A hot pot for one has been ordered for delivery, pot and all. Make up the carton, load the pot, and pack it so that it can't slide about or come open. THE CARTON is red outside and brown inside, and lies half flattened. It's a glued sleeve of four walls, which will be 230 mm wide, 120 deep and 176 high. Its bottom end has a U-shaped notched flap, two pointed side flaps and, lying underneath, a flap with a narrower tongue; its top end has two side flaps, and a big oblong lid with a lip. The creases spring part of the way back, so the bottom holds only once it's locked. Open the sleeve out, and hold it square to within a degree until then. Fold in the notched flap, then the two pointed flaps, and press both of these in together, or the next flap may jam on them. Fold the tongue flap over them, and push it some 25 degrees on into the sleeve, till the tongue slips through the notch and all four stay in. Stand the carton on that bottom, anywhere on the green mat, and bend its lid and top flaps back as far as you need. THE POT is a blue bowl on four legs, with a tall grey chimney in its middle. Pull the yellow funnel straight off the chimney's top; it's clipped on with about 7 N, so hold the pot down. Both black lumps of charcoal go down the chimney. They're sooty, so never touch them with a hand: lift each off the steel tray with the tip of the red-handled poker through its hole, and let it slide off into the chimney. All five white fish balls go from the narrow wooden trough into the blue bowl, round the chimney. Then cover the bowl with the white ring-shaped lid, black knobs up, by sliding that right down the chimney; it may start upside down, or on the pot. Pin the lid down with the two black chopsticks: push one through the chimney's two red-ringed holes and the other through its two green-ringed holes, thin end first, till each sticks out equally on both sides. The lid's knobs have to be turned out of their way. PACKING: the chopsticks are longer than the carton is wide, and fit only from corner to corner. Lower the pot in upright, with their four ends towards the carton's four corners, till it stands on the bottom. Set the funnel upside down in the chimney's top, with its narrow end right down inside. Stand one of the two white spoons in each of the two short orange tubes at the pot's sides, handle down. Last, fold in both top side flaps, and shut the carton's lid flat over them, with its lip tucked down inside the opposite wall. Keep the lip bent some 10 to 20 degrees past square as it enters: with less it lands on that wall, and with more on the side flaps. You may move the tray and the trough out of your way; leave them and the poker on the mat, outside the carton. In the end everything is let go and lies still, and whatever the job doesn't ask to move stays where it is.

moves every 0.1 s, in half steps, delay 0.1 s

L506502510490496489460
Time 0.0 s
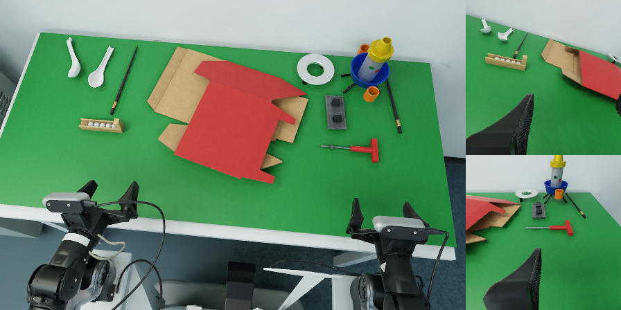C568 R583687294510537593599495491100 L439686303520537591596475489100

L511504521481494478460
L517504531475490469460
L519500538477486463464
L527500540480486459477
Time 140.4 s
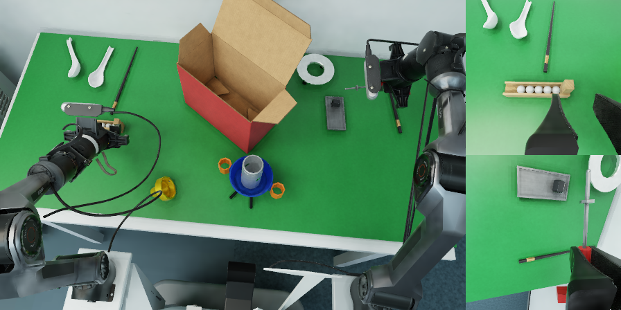C568 R594686367497595530492470595014 L426701345505571570600502492043

R516508510497508503490
R516506508498506501490
R516506510498506501490
R516506510498508501490
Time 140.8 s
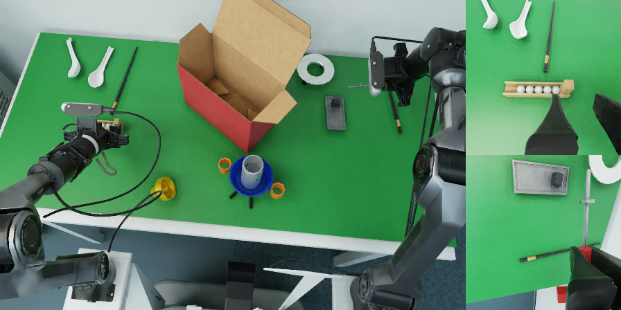C568 R597688368496596528496472596014 L426701345505571570600502492043

R513504507498506501490
R507500504
R503498503
hold
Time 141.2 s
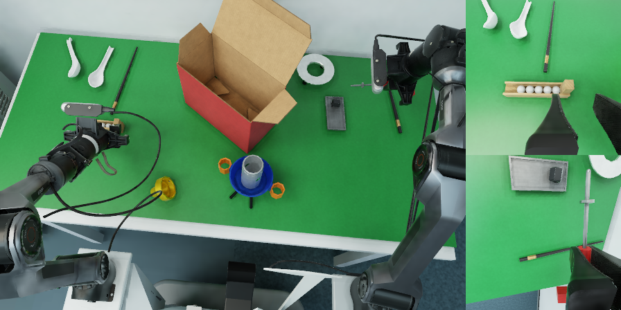C568 R599689369496596526499474597014 L426701345505571570600502492043

hold
hold
hold
R502518501502504501490
R502536501502506501490
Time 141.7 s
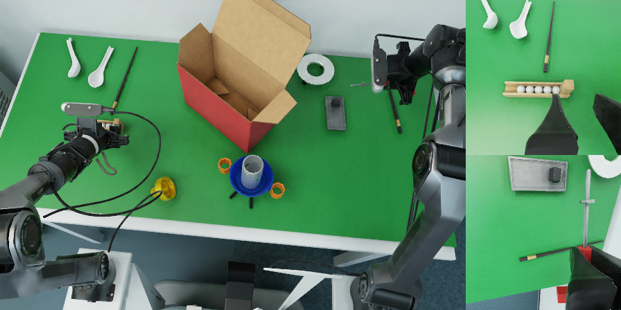C568 R599689369496596526499474597014 L426701345505571570600502492043

R502552499499506502490
R504556499499506502490
R505558497501506502490
R505562497501508504490
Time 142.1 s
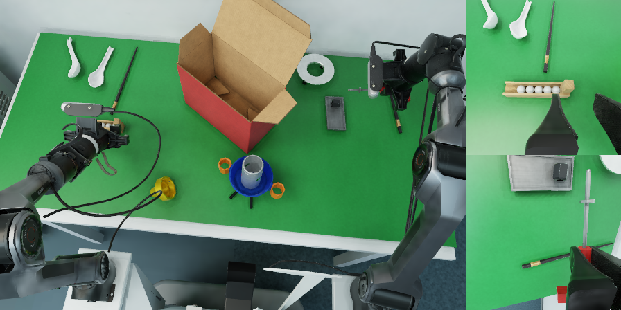C568 R599695369496597526502474597014 L426701345505571570600502492043

R505560497501508504490
R502554499501506502490
R502544499
R502536499499504502490
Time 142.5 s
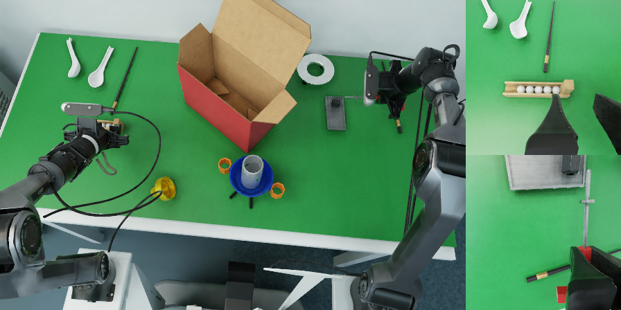C568 R599704368495597526506475597014 L426701345505571570600502492043

R502530499
R501528498
R501526496500504500490
R501526496
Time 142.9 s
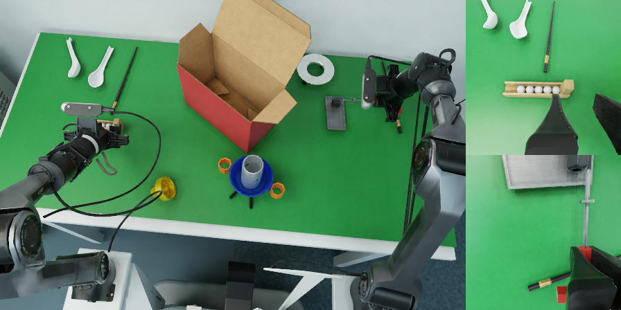C568 R600708368494597526508475596014 L426701345505571570600502492043

R501522496
R501520498
R501520498499502502490
R501516498
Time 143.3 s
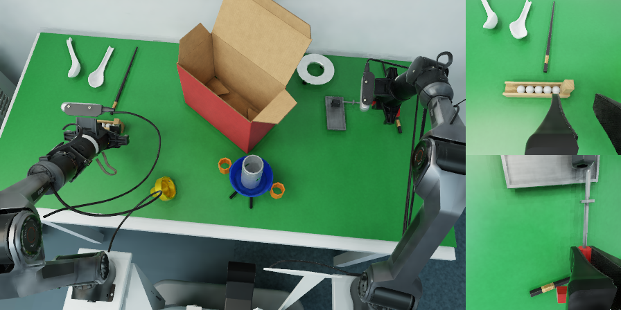C568 R600711368495597526509475596014 L426701345505571570600502492043

R501512496
R501508496
R501508496
R501508496
R501506496
R501506498
R501506498
R499506496
R501506498
R501506498
R501506498
R499506498
R501506498
R501506498
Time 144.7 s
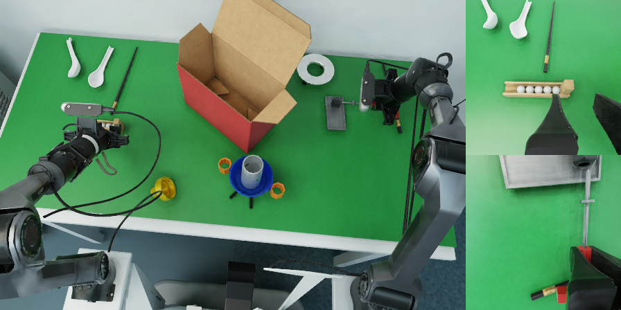C568 R600712368494597526510475596014 L426701345505571570600502492043

R499506498
R499506498
R501506498
R499504498
R499504498
R501504498
R501504498
R499504498
R501504498
R501504498
R499506498501496498490
R497508497
R497510497500492500490
R495508497498490499490
R497506497498492499490
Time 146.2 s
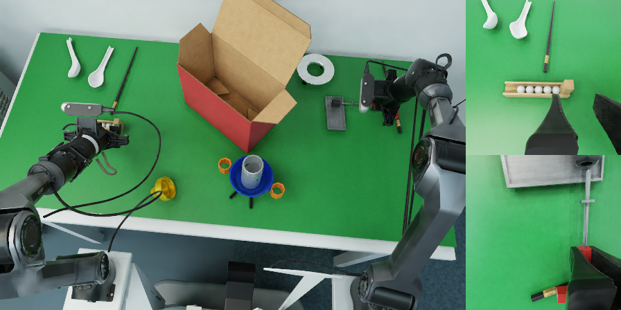C568 R600713368494596526509475596014 L426701345505571570600502492043

R499504498
hold
hold
hold
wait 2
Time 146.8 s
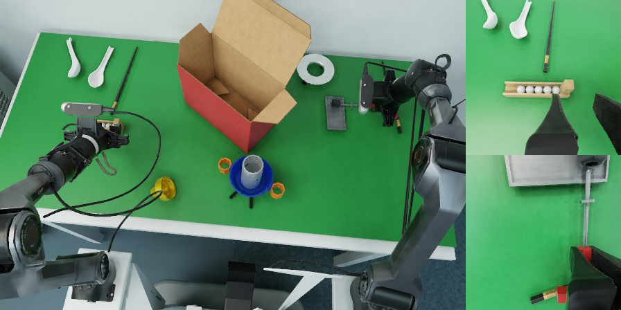C568 R599713367493597525507475597014 L426701345505571570600502492043

R498498501
R498498501
R497496503
R491498502
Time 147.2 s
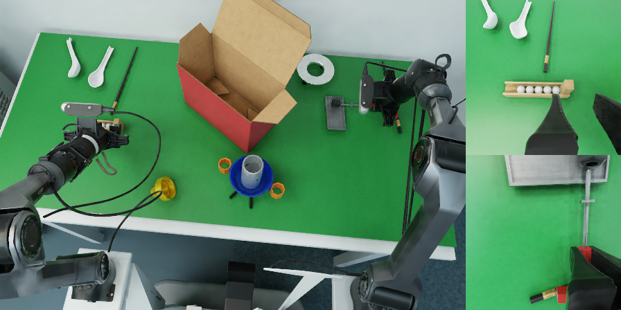C568 R599713368493597525507475597014 L426701345505571570600502492043

R485498502
R479500503
R475500502
R472500503
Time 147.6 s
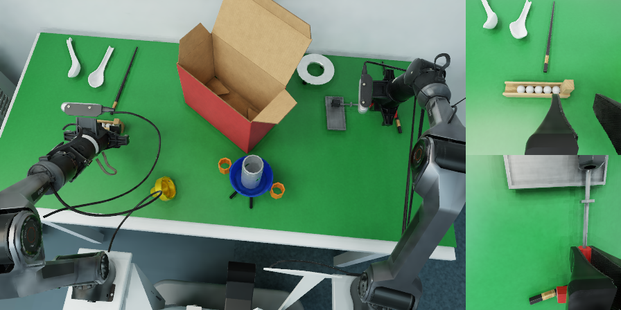C568 R598713368493597525507475597014 L426701345505571570600502492043

R473502501
R473502499
R474502497
R482502497
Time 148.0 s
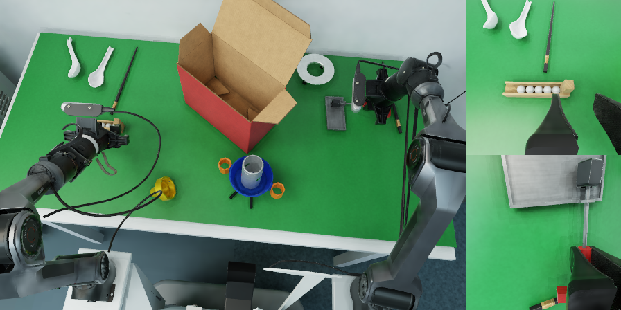C568 R594713368492597525507476597014 L426701345505571570600502492043

R490502497
R496486499502500501490
R498472499503500503490
R497466497504498516490
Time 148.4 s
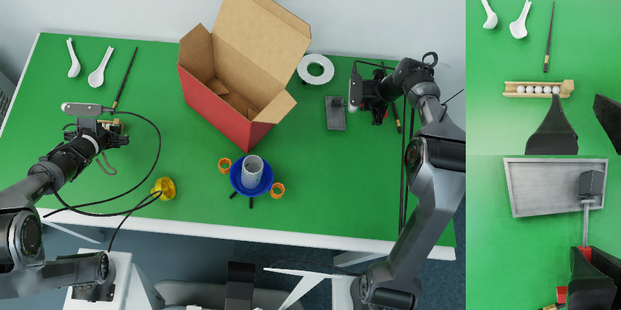C568 R592713368492597524507476597014 L426701345505571570600502492043

R494462498503498528490
R496462501505500535490
R496462501505500536490
R496476501504498526490
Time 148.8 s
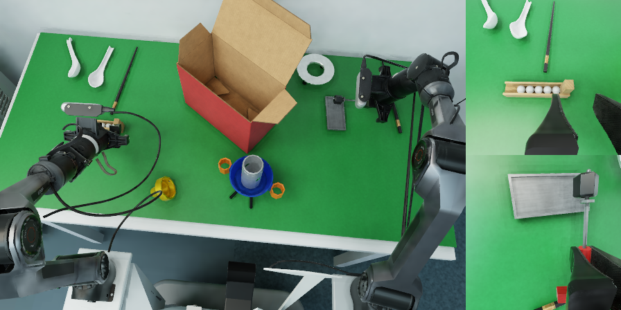C568 R592708368478594526511476596014 L426701345505571570600502492043

R496488499502498515490
R496496499
hold
hold
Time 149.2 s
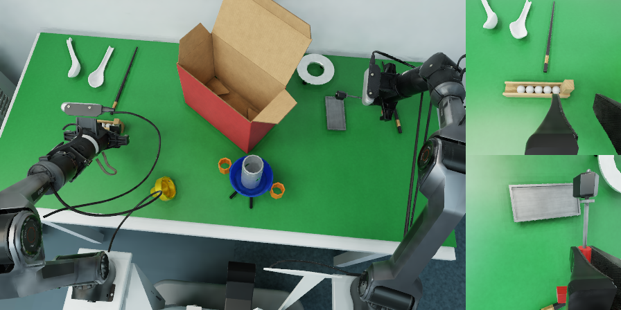C568 R592706369470591527512475596014 L426701345505571570600502492043

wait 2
R481486478502500499490
R465472460507498496490
R452460448510496492490
R445452448515494491490
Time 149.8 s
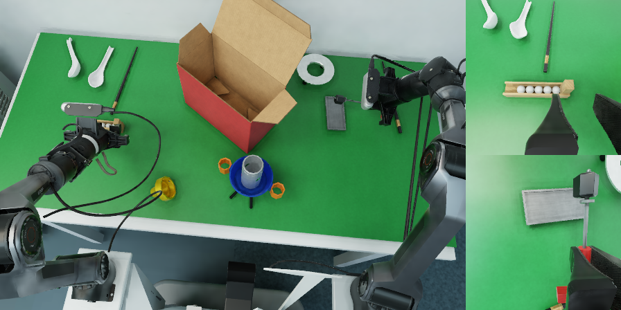C568 R589704364470592527512475596014 L426701345505571570600502492043

R443452448517494492490
R446456446516496494490
R446456446518496494490
R446456444518496494490
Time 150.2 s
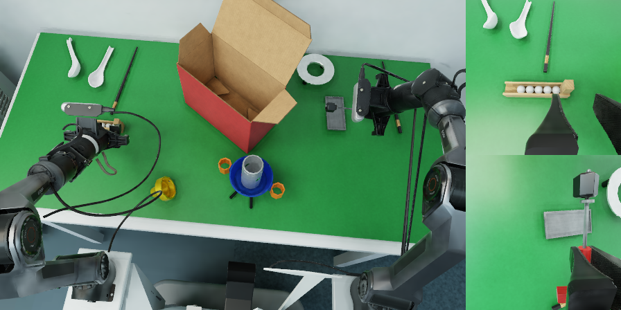C568 R581696354473590533508468594014 L426701345505571570600502492043

R446458444518494494490
R446460444520494495490
R445460444522494495490
R444460446521494497490
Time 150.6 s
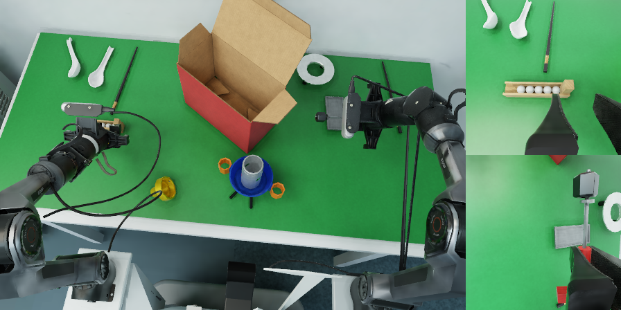C568 R572689345474588540504459591014 L426701345505571570600502492043

R442460445523494498490
R442462447525494500490
R442464447525494500490
R439466449526494503490
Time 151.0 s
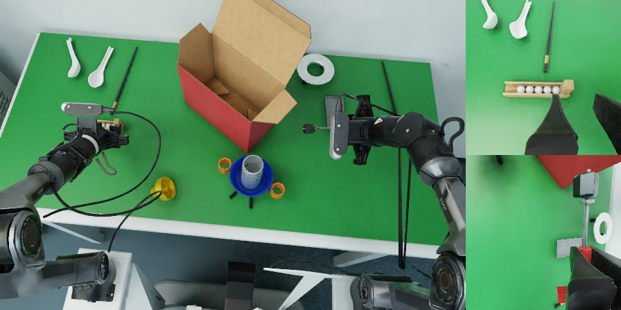C568 R562683335472583549498448586014 L426701345505571570600502492043

R437466450530494506490
R436470452530494506490
R432474459531492508490
R434480468531492508490
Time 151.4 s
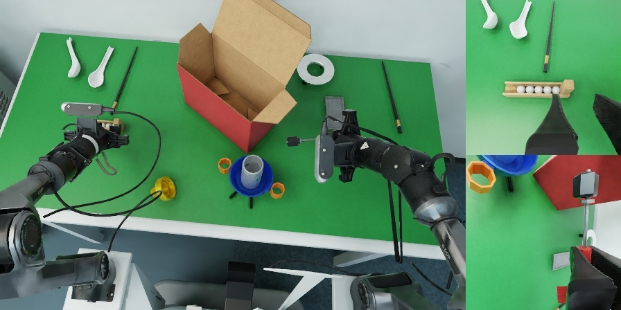C568 R551678326467574559495436577014 L426701345505571570600502492043

R443486474529492508490
R463488484521496506490
R470494490520496503490
R473500491518496503490
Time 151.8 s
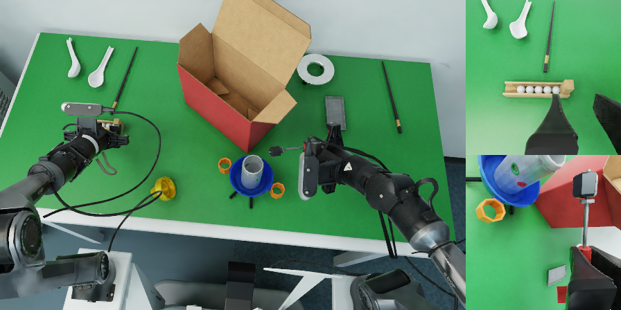C568 R542676322461565565495427569014 L426701345505571570600502492043

R473502493518494501490
R477500494516496502490
R481498495514496502490
R483498495512496501490
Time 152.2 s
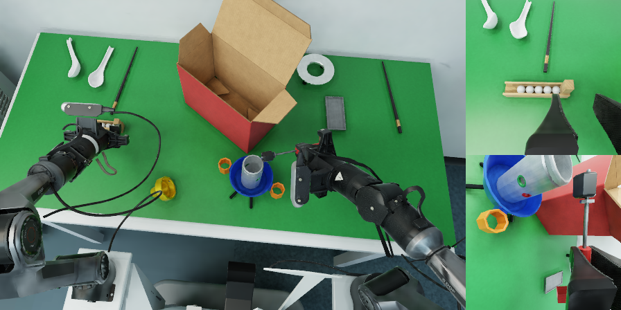C568 R538677320459560568493423564014 L426701345505571570600502492043

R485498496512496501490
R485498496512498501490
R485500496512498501490
R490498497510498501490
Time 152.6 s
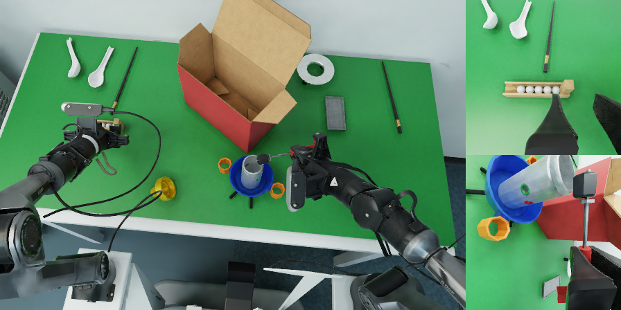C568 R535677319457557570492420560014 L426701345505571570600502492043

R494498498508500500490
hold
hold
hold
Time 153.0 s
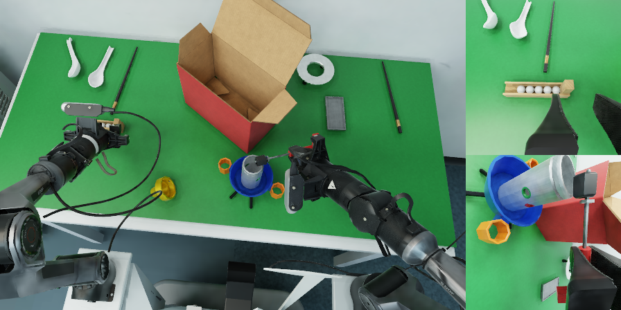C568 R534678319456555571492419558014 L426701345505571570600502492043

hold
hold
hold
hold
